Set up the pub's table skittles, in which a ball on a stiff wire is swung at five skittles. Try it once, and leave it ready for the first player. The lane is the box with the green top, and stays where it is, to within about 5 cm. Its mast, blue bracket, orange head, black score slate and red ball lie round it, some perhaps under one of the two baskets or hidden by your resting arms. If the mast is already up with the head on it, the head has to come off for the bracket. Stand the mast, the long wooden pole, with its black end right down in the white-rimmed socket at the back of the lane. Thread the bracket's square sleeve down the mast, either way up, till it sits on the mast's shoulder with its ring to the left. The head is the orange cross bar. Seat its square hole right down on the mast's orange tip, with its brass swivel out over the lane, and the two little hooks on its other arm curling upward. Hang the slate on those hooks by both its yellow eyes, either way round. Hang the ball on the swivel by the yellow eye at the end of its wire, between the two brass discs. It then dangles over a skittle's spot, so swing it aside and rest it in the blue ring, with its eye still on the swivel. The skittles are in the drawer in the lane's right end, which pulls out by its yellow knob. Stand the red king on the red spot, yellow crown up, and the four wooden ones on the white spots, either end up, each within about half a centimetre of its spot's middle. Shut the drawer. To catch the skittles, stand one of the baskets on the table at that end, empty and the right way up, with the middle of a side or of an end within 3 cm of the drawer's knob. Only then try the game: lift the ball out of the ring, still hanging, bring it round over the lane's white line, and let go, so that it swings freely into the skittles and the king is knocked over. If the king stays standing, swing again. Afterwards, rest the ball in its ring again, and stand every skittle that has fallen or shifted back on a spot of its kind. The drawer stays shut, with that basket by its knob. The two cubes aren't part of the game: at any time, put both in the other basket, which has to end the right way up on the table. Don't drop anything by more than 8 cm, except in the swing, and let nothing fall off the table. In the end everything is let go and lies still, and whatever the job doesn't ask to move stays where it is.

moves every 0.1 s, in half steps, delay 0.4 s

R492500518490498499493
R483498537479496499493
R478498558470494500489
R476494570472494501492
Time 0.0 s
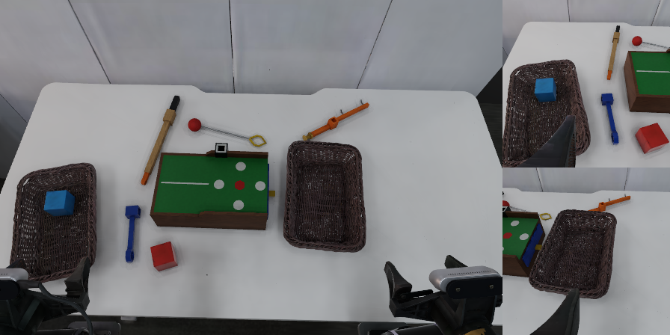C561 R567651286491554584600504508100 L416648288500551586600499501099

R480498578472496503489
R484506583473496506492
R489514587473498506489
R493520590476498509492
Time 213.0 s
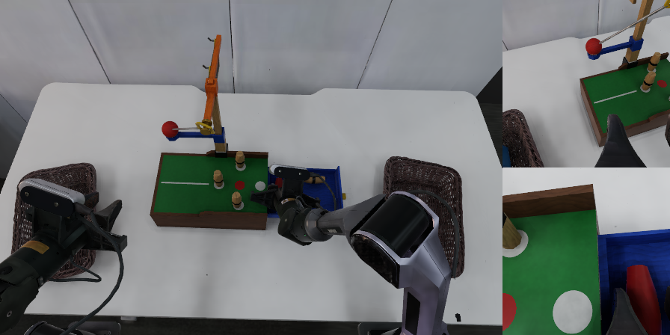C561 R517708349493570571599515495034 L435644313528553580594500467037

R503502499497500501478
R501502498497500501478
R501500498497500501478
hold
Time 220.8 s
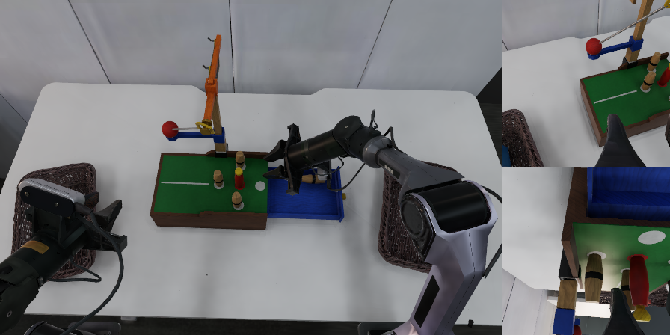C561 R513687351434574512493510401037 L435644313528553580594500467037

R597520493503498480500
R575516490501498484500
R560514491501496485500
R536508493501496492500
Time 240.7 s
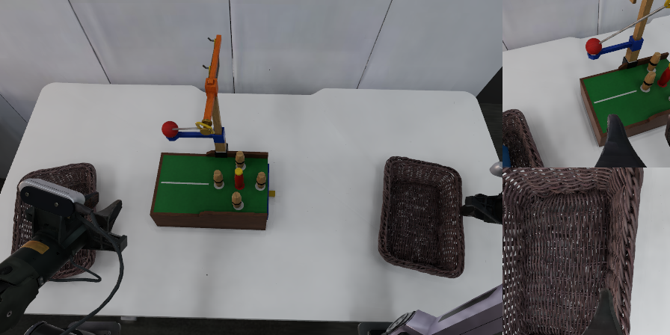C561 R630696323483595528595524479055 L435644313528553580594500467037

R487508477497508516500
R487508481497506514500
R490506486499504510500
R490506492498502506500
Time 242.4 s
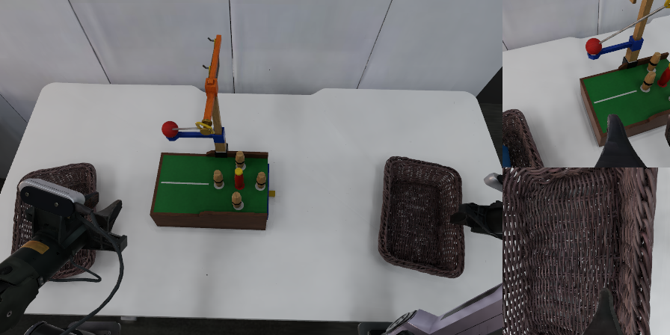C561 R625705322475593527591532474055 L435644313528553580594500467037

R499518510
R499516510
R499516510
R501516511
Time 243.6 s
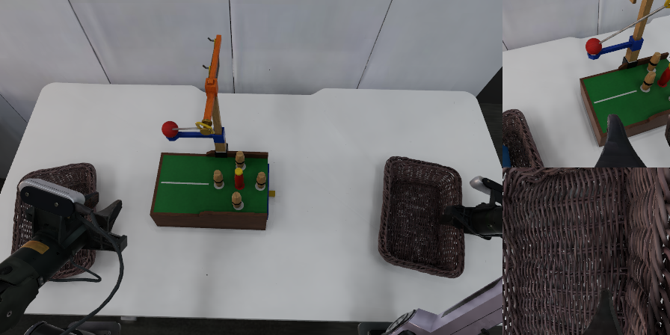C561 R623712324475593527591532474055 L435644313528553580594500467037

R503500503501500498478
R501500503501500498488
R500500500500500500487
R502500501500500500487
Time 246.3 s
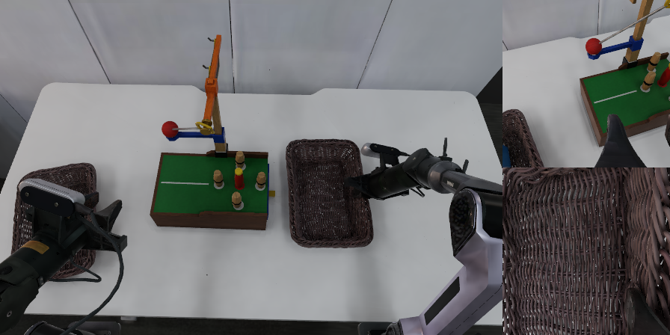C561 R563708344471594519595530498013 L435644313528553580594500467037

R501488504502506501490
R501488504
R501490504
R501490503
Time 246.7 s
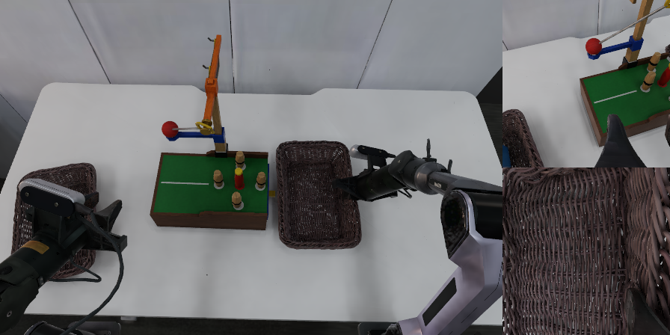C561 R560709343471594519595530497013 L435644313528553580594500467037

R501494503
R500496500
hold
hold
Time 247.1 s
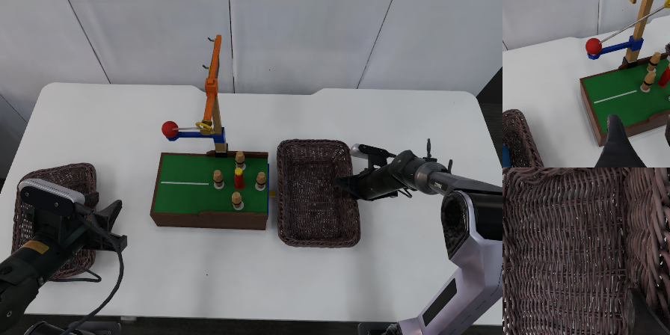C561 R560708344471594520595530495013 L435644313528553580594500467037

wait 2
R494508498
R488514498499500502490
R485516499
R485518499
R489522501
R494524500
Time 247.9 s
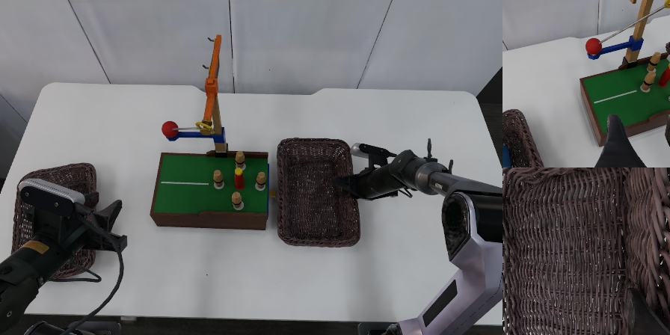C561 R559708344472594521595530495013 L435644313528553580594500467037

R494526500
R496522499
R496516499
R498510499
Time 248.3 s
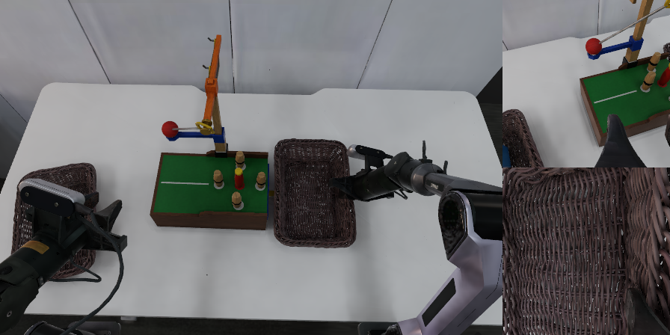C561 R557710344471593521595531495013 L435644313528553580594500467037

R498508499
R498508499
R498508499499500502537
R498508499499500502537
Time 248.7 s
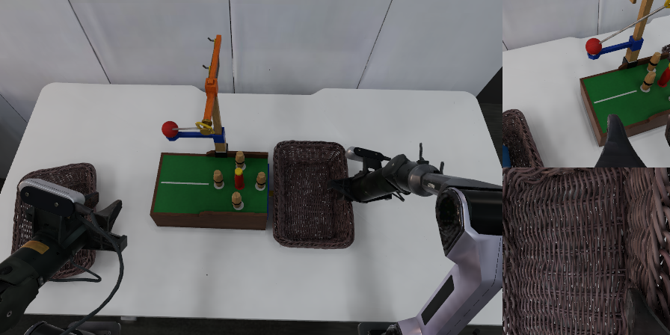C561 R557712344471593521595531494013 L435644313528553580594500467037

R501506498499500502528
R501506498498500499509
R503504499
R503502499
hold
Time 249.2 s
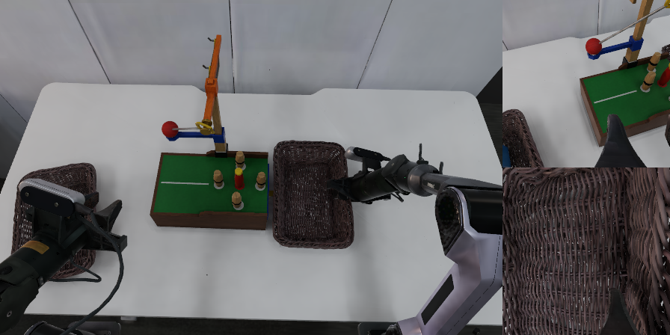C561 R556712344470593522595532494048 L435644313528553580594500467037

hold
hold
hold
hold
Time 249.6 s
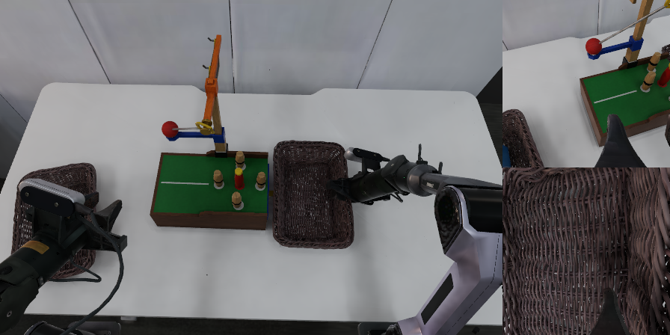C561 R556713344470593521595532494049 L435644313528553580594500467037

R510476495 L504494514492494493500
R518454489 L508488526484486484500
R513422481503496497500 L512482546475476473507
R503402473506492496500 L515480562468466464507
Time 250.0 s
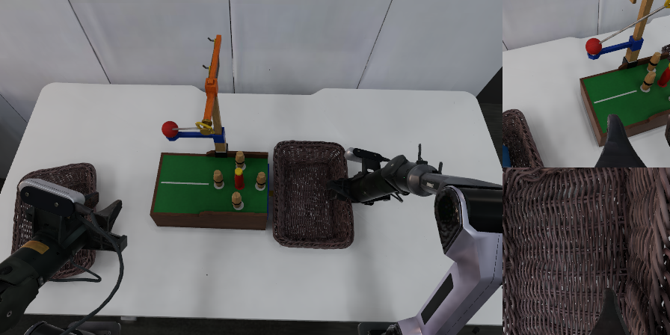C561 R557713344470593521595531494049 L435644313528553580594500467037

R477388461514484490500 L519486576463460460509
R455384451520478484500 L522492586459456459506
R440382440528474480500 L522504592457452458509
R440382433532472479500 L521514594457450458506
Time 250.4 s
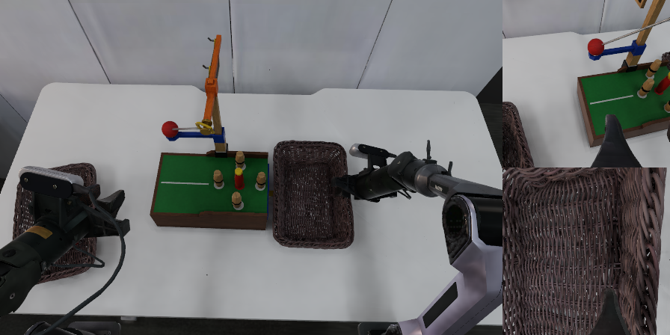C561 R559703343472593524595529496049 L437641319526558577597485478044

R450384430537474483500 L520528596458446461508
R457386428541478484500 L520536598458444462506
R468392426546480490500 L522544598460442463506
R477394425548482495500 L520552596461442466500
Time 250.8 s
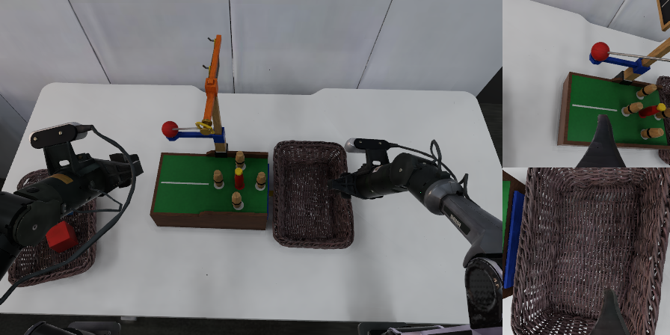C561 R551682335477591534597519514049 L441641334522570567592462510055

R489402427549484500500 L515560585463446471500
R494406430549486504500 L513562579467448474500
R501424441544490508500 L510560565471454480500
R506438451537490510500 L509556556476458483500
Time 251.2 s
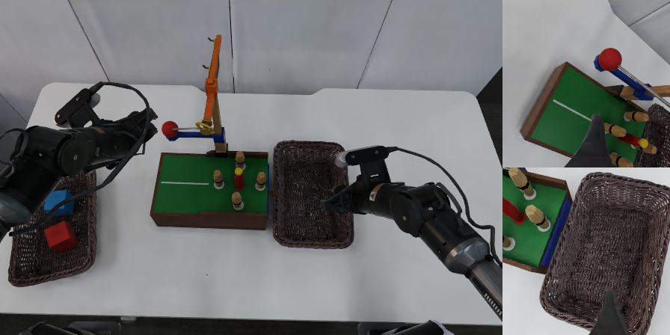C561 R544663324477581555595506530049 L445648351518580556573450547063

R508456463528494510500 L505546542481468487500
R506464470523494508500 L502538532484474490500
R504478482515496507500 L498522518491484497500
R505492491506498502500 L497512508494492498500
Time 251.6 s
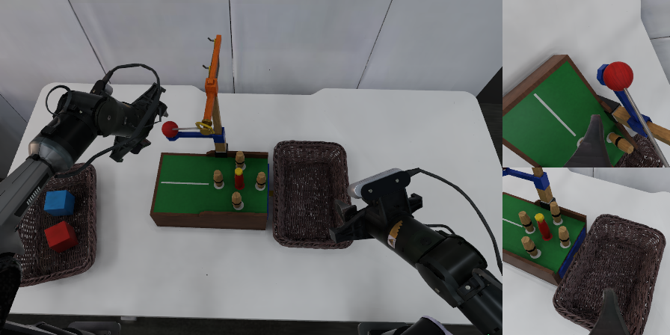C561 R543649314470563572593501538049 L448658362515587547550452573063

R502500494 L497504503
L497502503
L497502501
L497504501
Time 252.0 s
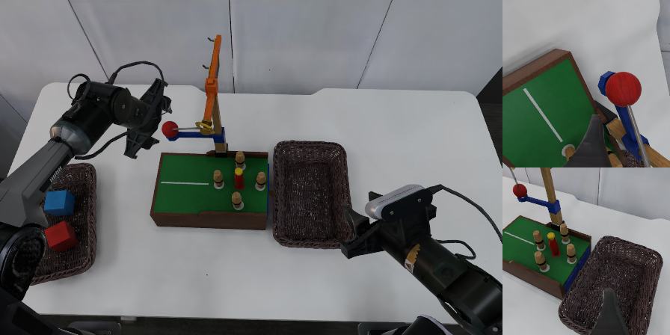C561 R544644310465553577591501540049 L448663366514589543540455580063

L497504501
hold
hold
hold
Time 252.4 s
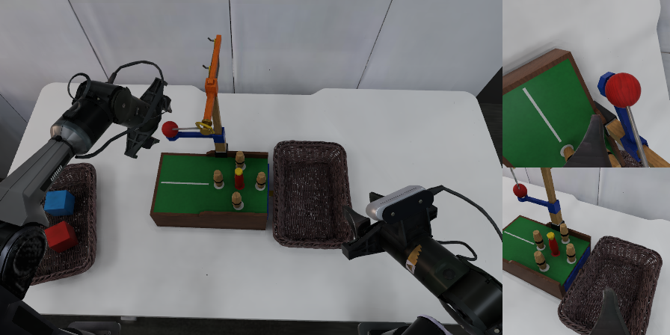C561 R544643310465553577591500541049 L448663366514589543539455580063

hold
L502516507
L506532515
L507544522
L507546523
L507542522
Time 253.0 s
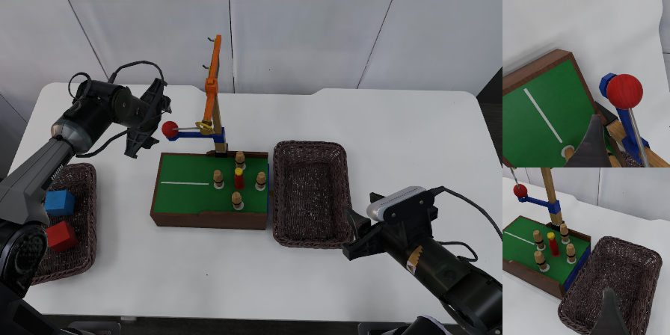C561 R544644310465553577591500541049 L448664367513590542539456581063

L504528514
L505522510
L503520510
L503520510
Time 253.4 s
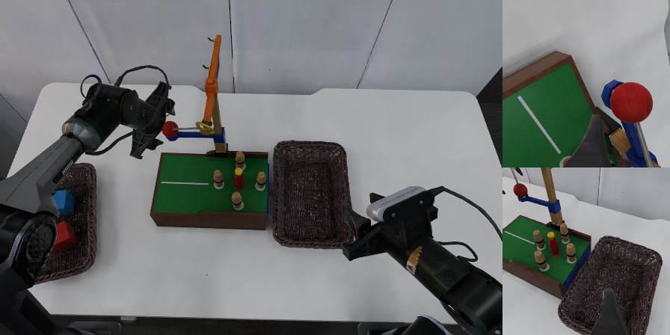C561 R544644310465553577591500541049 L449670370513590542539457581063

L503518510
L504518508
L504518508
L505516510
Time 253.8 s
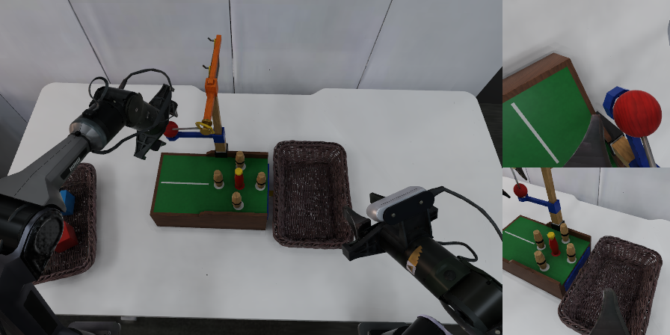C561 R544644310465553577591500541049 L449673371513590542539457581063

L504512508
L503508505
L503502505
L503500503
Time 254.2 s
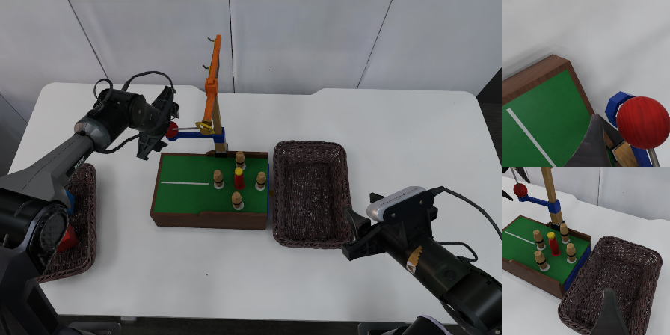C561 R544644310465553577591500541049 L450676373513590542539457581063

hold
L503498503504500499495
L501500503503500499495
L500502500500500500492
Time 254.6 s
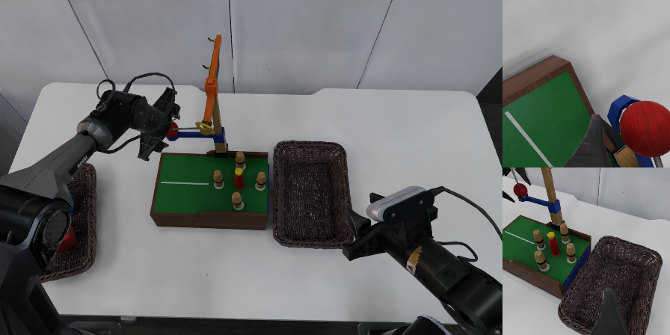C561 R544644310465553577591500541049 L450678373513590541539457581063

L501502498500500500492
L501502496500500500492
L499502497500500500492
L500498500500500500492
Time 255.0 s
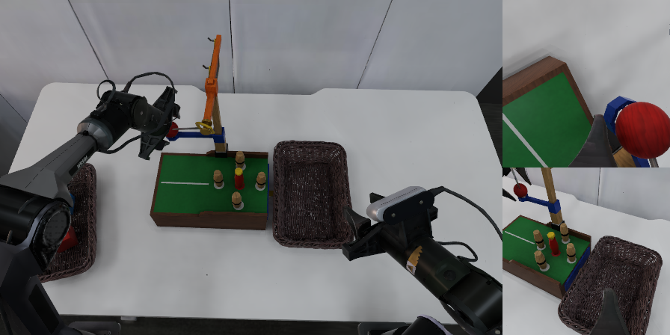C561 R544644310465553577591500541049 L450677374513589543539456581056

L500496500500500500492
L500496500500500500492
L501498498500500500492
L499498497500500500492
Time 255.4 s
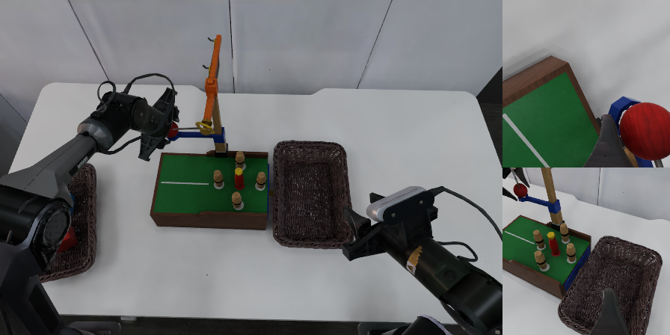C561 R544644310465553577591500541049 L450678373513590542539456581044

L499498497500500500495
L499498497500500500495
L501498498499500502506
hold
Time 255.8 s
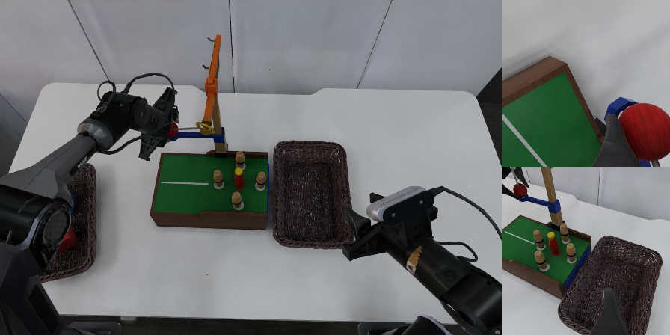C561 R544644310465553577591500541049 L450678374513589543539455581040

hold
hold
L489486502502502511500
L480472508506504521500
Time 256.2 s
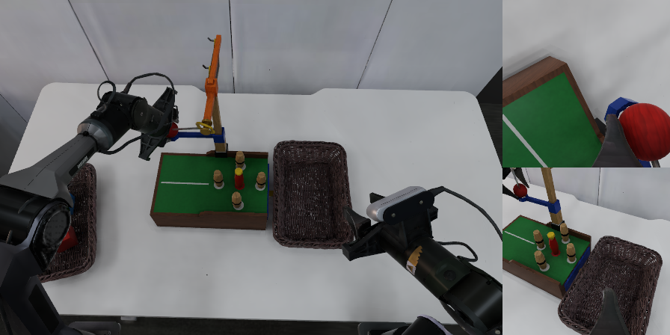C561 R544644310465553577591500541049 L450678374513589543539456581040

L469474492498496525500
L467480474490488522500
L476496458482480511500
L488508449478478501500
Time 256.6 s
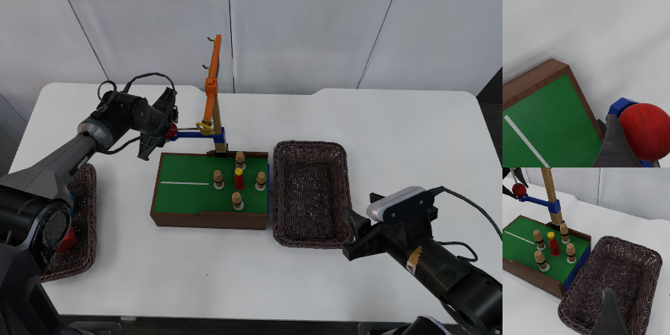C561 R544644310465553577591500541049 L448677373509590543542458580040

L500518449479478493500
L509524448479478487500
L520532448477480480500
L528534448479480476500
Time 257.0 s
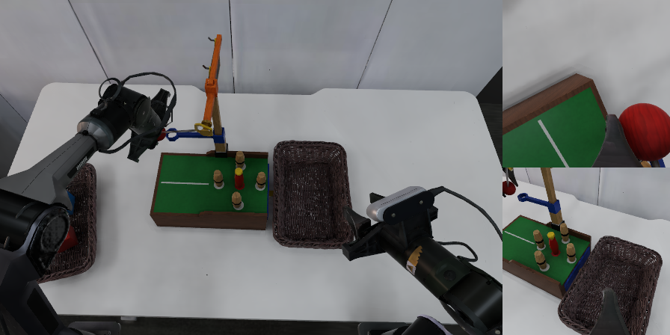C561 R544644310465553577591500541049 L442676367496594535538469587040

L537536453480484472500
L543534460481486468500
L547532467484488467500
L551530473486490466500
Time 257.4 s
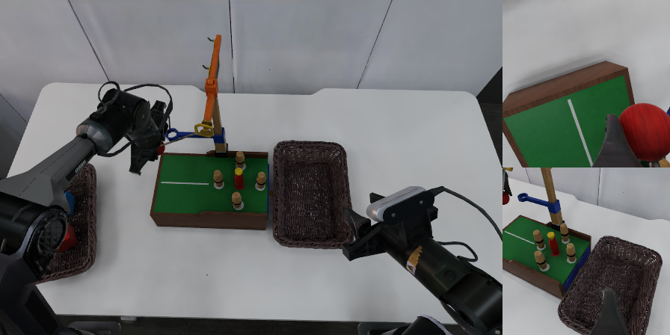C561 R544644310465553577591500541049 L444680359500597523527478594040

L548526478489492471500
L542522481490492473500
L527516490493494483500
L515512499497496490500
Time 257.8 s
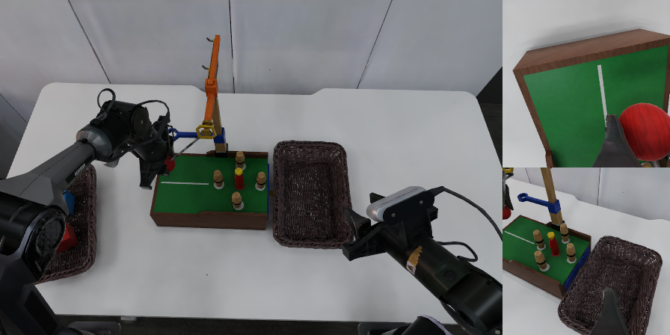C561 R544644310465553577591500541049 L450685352514598513516485598040

L507510504
L504510506
L504510506
L503510505
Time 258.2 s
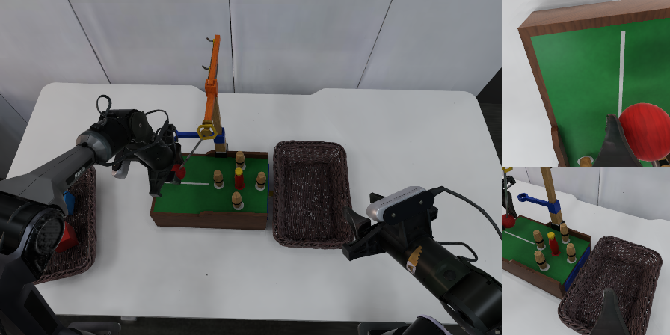C561 R544644310465553577591500541049 L455687348524597509512488599040

L503506503
L501504503
hold
L500500500500500500540
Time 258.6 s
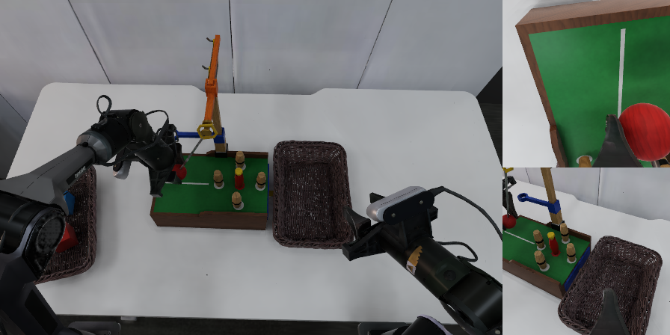C561 R544644310465553577591500541049 L455687349525597509512488599040

L500500500500500500540
L500500500500500500527
L500500500500500500507
hold
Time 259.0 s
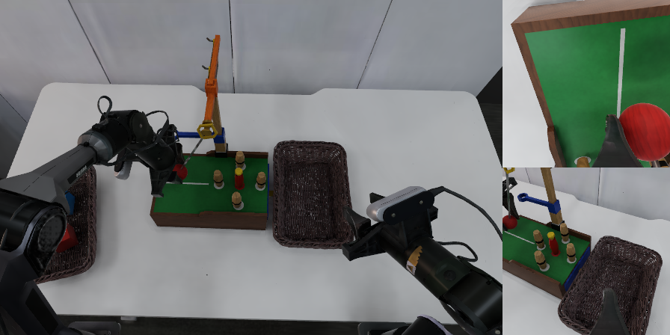C561 R544644310465553577591500541049 L456688349525596509511488599053

hold
hold
hold
hold
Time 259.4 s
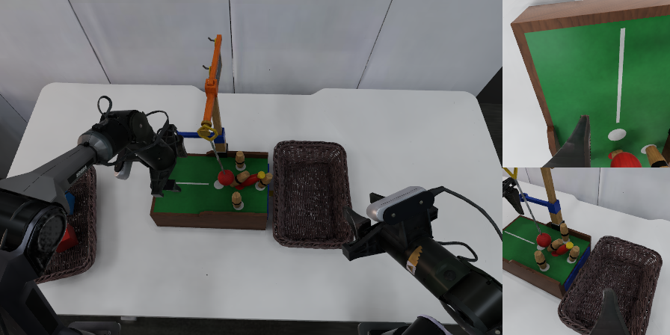C561 R544644310465553577591500541049 L456688349525596509511488599079

hold
hold
hold
hold
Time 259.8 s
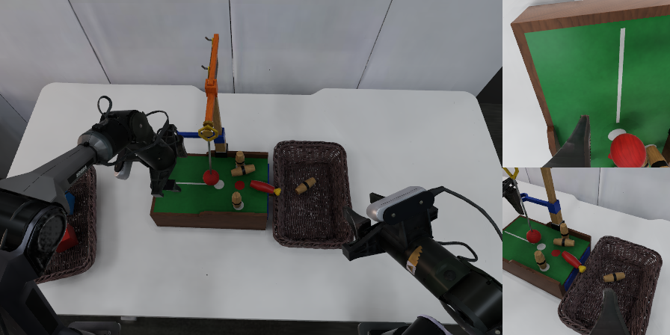C561 R544644310465553577591500541049 L456688349525596509511488599079

hold
hold
hold
hold
